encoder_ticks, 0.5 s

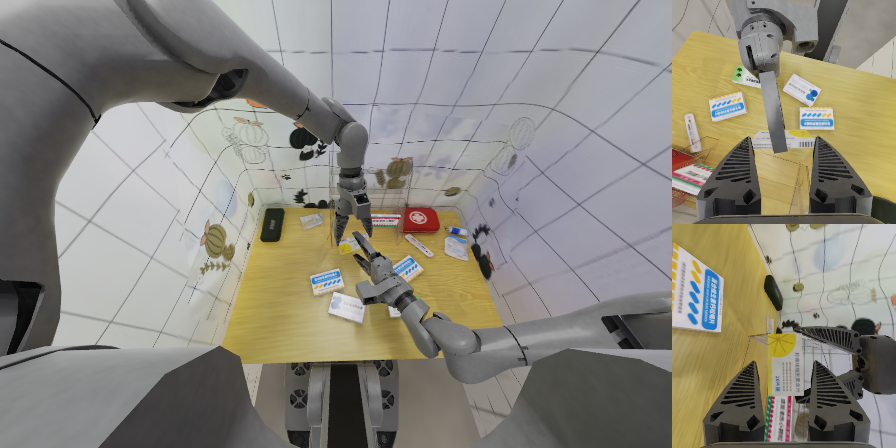R joints -23 -62 -110 -131 -32 -57 -36, 396 -45 161, 85 44 -28, 27 8 96, 99. L joints -55 2 141 -73 -36 -28 -54, 412 -34 185, -26 -8 -96, -29 96 0, 111. Base. Head 0 53. Camera 53 25 745, 60 1 -80, 1 -100 0
1782,1348,801,553,1689,1395,1637,99,1419,2068,3647,1222,1639,1733,1433,111,0,0,2048,2048,2653

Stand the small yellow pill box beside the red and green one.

1781,1350,800,555,1686,1389,1633,103,1419,2068,3647,1222,1639,1733,1433,107,0,0,2048,2048,2653
